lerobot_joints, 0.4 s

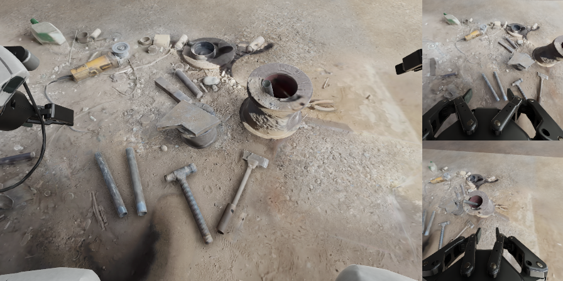R joints -19 -36 -3 -139 25 127 -48, 460 -414 465, 53 19 -83, 26 -96 -5, 42. L joints 8 -64 5 -163 -1 127 10, 346 365 408, 49 -1 -87, 2 -100 2, 89. Camera -16 -3 845, 59 3 -81, 3 -100 -2
{"right_j1.pos": -19.4, "right_j2.pos": -36.3, "right_j3.pos": -2.9, "right_j4.pos": -139.5, "right_j5.pos": 25.0, "right_j6.pos": 126.8, "right_j7.pos": -48.0, "right_grip.pos": 47, "left_j1.pos": 7.6, "left_j2.pos": -64.5, "left_j3.pos": 4.9, "left_j4.pos": -163.2, "left_j5.pos": -1.3, "left_j6.pos": 127.2, "left_j7.pos": 9.7, "left_grip.pos": 99}

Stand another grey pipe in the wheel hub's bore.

{"right_j1.pos": -19.2, "right_j2.pos": -36.0, "right_j3.pos": -3.0, "right_j4.pos": -139.0, "right_j5.pos": 24.7, "right_j6.pos": 126.7, "right_j7.pos": -47.9, "right_grip.pos": 47, "left_j1.pos": 7.6, "left_j2.pos": -64.5, "left_j3.pos": 4.9, "left_j4.pos": -163.2, "left_j5.pos": -1.3, "left_j6.pos": 127.2, "left_j7.pos": 9.7, "left_grip.pos": 100}
